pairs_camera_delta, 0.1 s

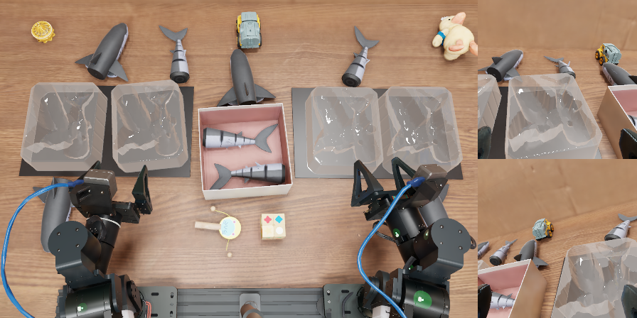R 255 12 735, -26 -85 45, 91 -6 42, 87. L -218 21 745, 13 -85 52, 99 9 -10, 87. Camera 907, 1 -31 -95

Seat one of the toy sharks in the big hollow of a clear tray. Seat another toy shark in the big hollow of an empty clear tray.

R: position x=+35 y=+1 z=-11 rotation rx=-15.9 ry=+6.9 rz=-11.7 grip=-21 | L: position x=-48 y=-7 z=-19 rotation rx=-18.3 ry=-5.2 rz=+4.3 grip=-21
